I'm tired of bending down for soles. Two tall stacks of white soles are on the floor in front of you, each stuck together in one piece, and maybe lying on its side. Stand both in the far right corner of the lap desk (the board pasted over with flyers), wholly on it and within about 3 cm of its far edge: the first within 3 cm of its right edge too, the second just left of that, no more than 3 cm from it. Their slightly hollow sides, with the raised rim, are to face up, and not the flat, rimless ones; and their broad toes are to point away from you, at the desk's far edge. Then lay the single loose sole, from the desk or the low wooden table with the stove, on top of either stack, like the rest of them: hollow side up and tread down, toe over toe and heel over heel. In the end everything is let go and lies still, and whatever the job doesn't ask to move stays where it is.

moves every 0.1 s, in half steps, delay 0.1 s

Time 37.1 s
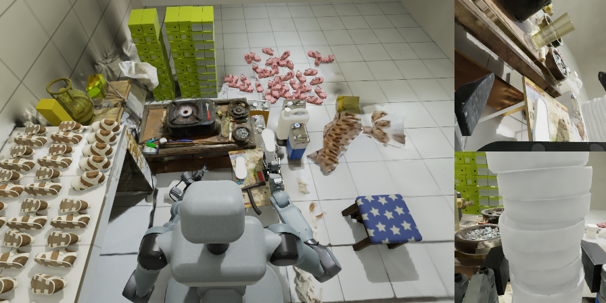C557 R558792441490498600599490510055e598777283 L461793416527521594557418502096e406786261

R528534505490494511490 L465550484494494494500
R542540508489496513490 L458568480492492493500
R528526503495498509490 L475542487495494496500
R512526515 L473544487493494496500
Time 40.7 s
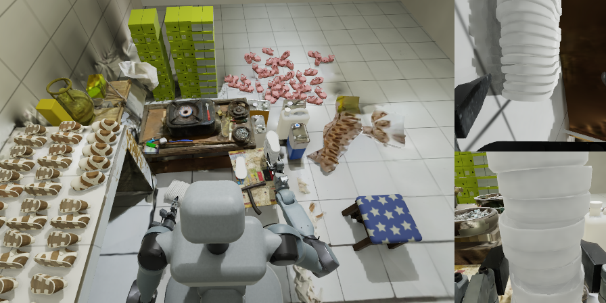C557 R564805447487503599599500513055e597779287 L412875395506548588517413546100e411786255

L498514512
L496510511
L499510510
L499512510500498500500
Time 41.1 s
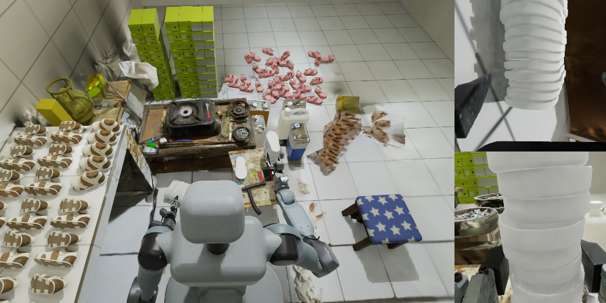C557 R564805447487503599599500513055e597779287 L411877397507548587516413547100e411787258

L499510510e491502514
L500504506e487498508
hold
hold
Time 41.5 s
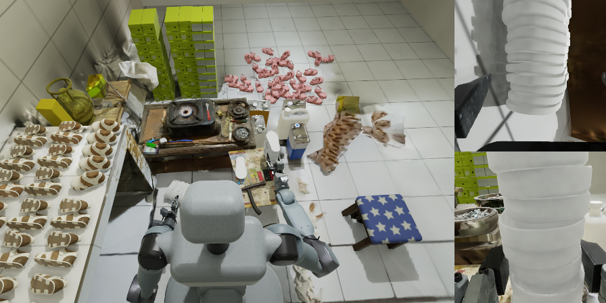C557 R564805447487503599599500513055e597779287 L411879398506548587515413547100e410788260

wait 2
R499506502500498500490
R499512502503496499490
R500512500
R498516499500498500490
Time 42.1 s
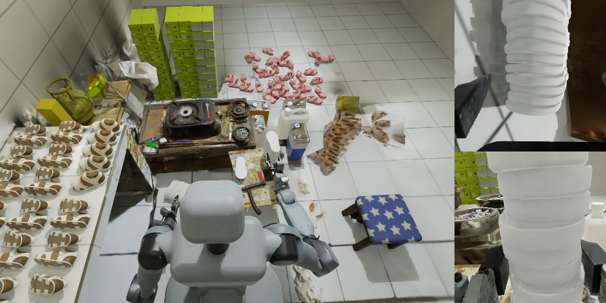C557 R564806447485502599599499515055e597779288 L411879399506548587516413547100e410788260

R496514499501496498490
R498512499
R500512500
R498514499502498501490
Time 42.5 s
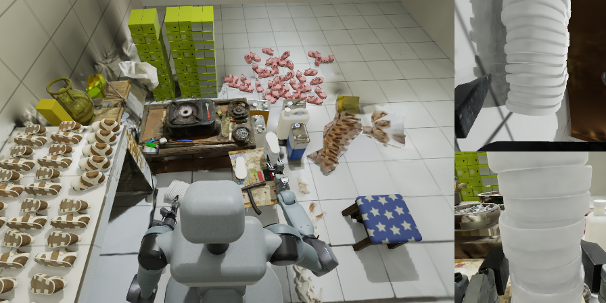C557 R564808447484502599599498516055e597779288 L411879399506548587516413547100e410788260

R498512499
R500516500
R499514502
R496512499
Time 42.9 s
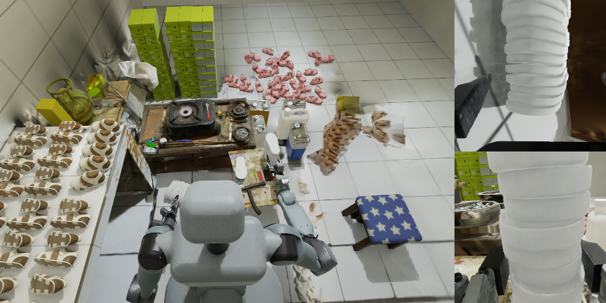C557 R564810447483501599599499517055e596780289 L411879399506548587516413547100e410788260

R496514499
R498516499
R498518499
R497522497
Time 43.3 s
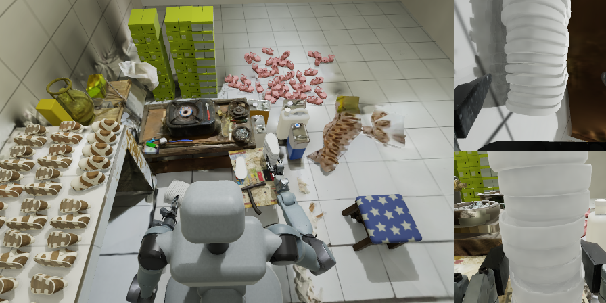C557 R564811447483499599599499517055e595780290 L411879399506548587516413547100e410788260

R497528497
R497528495
R500500500500500500490
hold
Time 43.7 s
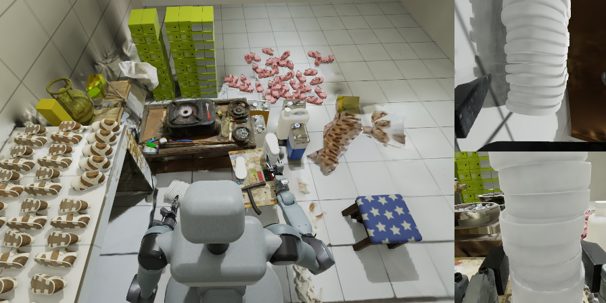C557 R564811448483498599599499517055e594781290 L411879399506548587516413547100e410788260

R500504500
R500504500
R500504500500500500516
R500504500500500500516
R501504498498500499513
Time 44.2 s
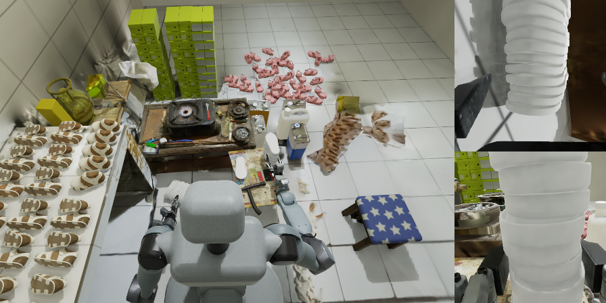C557 R564810448483497599599499517061e594781290 L411879399506548587516413547100e410788260

R497510497
R499510496
R501508498
R501506498
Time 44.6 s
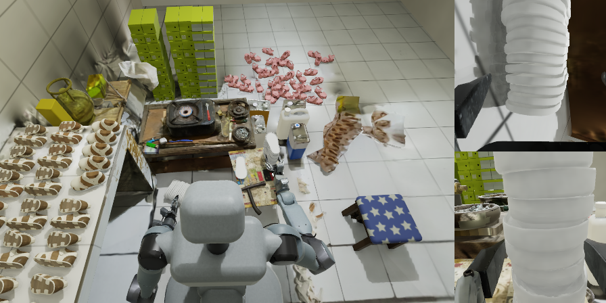C557 R564810448483498599599499517069e595781289 L411879399506548587516413547100e410788260

R506498470
R509492446
R508492450
R504488461
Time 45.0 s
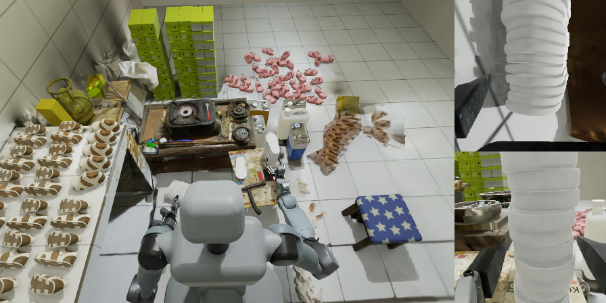C557 R565811440483499599599498517069e597778284 L411879399506548587516413547100e410788260

R505488466
R504492470
R504492476
R504492480
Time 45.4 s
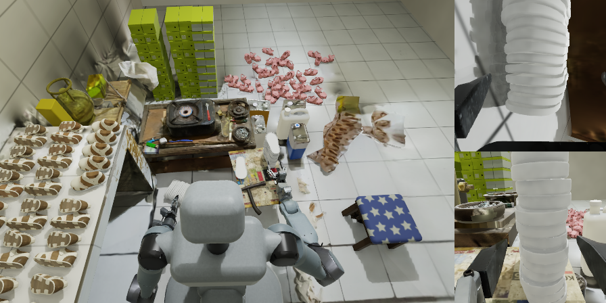C557 R566809434483499599598499517069e599776279 L411879399506548587516413547100e410788260

R503494484e497498482
R503496486e495500484
R501496485
R501496485
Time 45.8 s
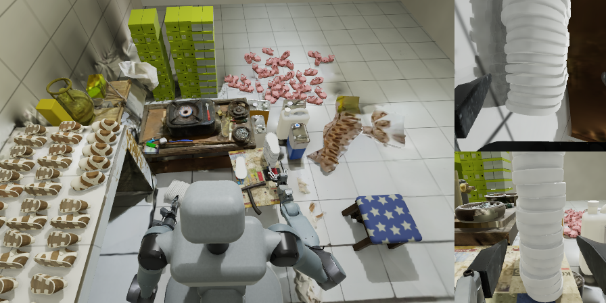C557 R567808431483499599599499517069e600774275 L411879399506548587516413547100e410788260

R502494488
R502496494
R501496498
hold
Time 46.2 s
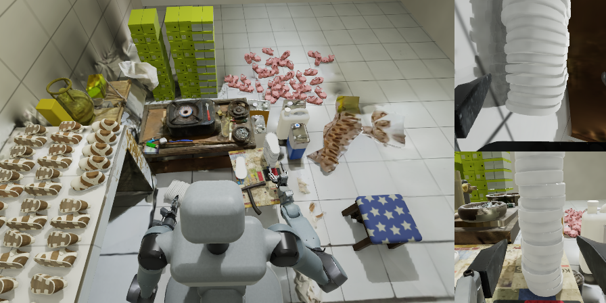C557 R567808429483499599599499517069e600774274 L411879399506548587516413547100e410788260

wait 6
L501504504
L501506511
L503506511
L503506511
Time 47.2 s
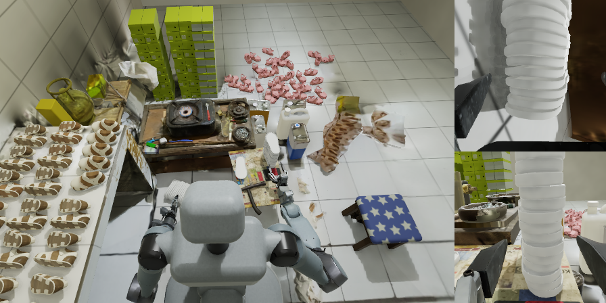C557 R567808429483499599599499517069e600774274 L411879400506548587516413547100e410788262

L505508510
L505506510
L505506510
L504506512
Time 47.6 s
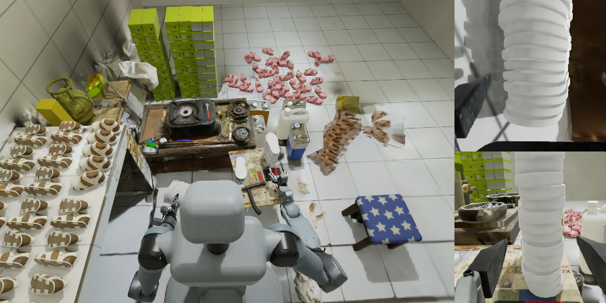C557 R567808429483499599599499517069e600774274 L411880402506548587516413547100e410789264

L505506510
L505506510e493502515
L504508512e492502516
L501506511
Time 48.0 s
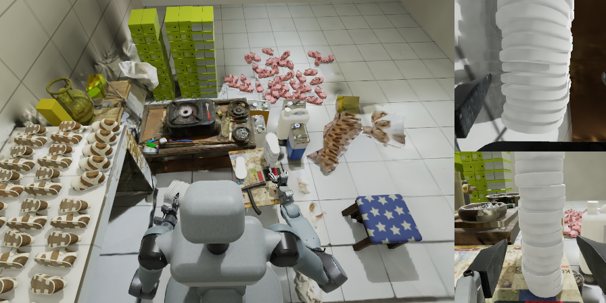C557 R567808429483499599599499517069e600774274 L411882404506548587516413547100e410790267

L501506511
L501508511
L503506511
L505508510
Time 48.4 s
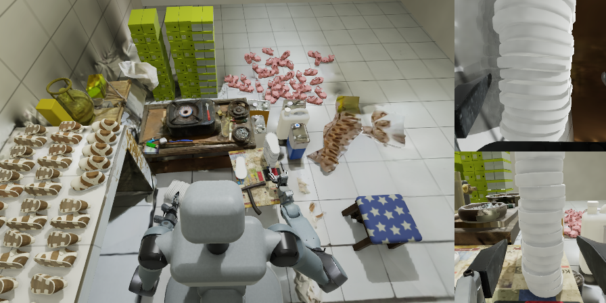C557 R567808429483499599599499517069e600774274 L411883407506548587516413547100e409790269

L506510508
L506510508498502499500
L506510508
L503512509
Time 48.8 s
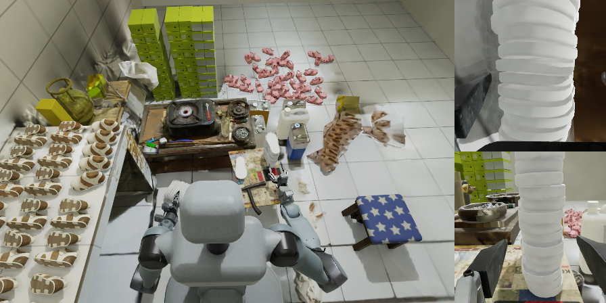C557 R567808429483499599599499517069e600774274 L411884409506549587516413547100e410791272

L502512507
L504512506
L506512506
L506510506
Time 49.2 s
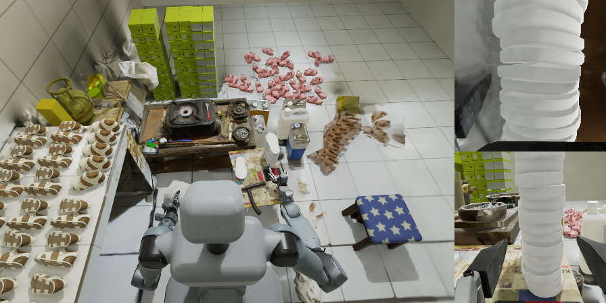C557 R567808429483499599599499517069e600774274 L411886411506549587516413547100e410792275

L507516504
L508520503
L500500500500500500500
L500500500
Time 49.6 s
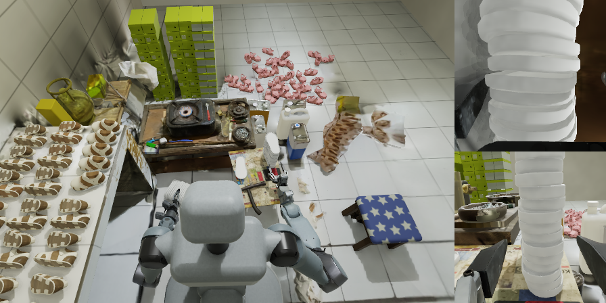C557 R567808429483499599599499517069e600774274 L411886413506547588516412545100e411792277

hold
hold
L503500503
L504500508
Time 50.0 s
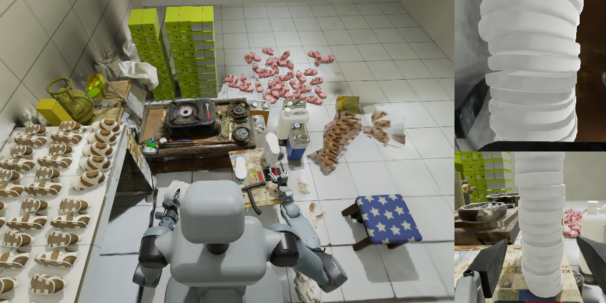C557 R567808429483499599599499517069e600774274 L411886414506547588516413546100e411792277

L504500508500500500460
L505500504500500500460
L505496504503500499460
L504492506503500499460
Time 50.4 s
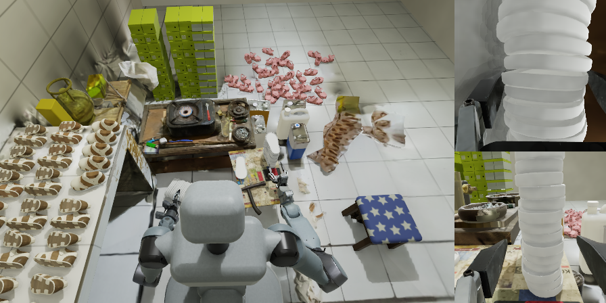C557 R567808429483499599599499517069e600774274 L411887414506548587517413547073e411793278

L504492506503500499460
L504492506503500499460
L504492506503500499460
L503494505
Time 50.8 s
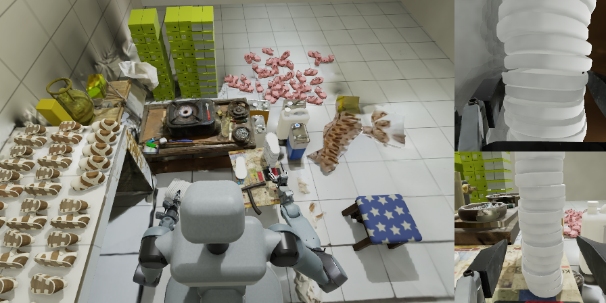C557 R567808429483499599599499517069e600774274 L411887414506548588516413546071e411793278

L501494504
L499496504
hold
hold
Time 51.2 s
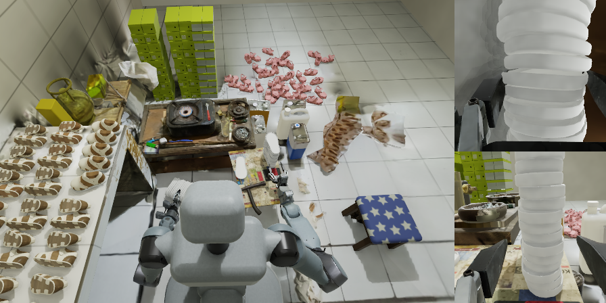C557 R567808429483499599599499517069e601773274 L411886414506547588516413546071e411793277

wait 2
R502466488505486497506 L502466501
R502432475513472494505 L503432499
R509416473515470488509 L522406499513508504490
R503420472512468489506e541448491 L541400497525514508490
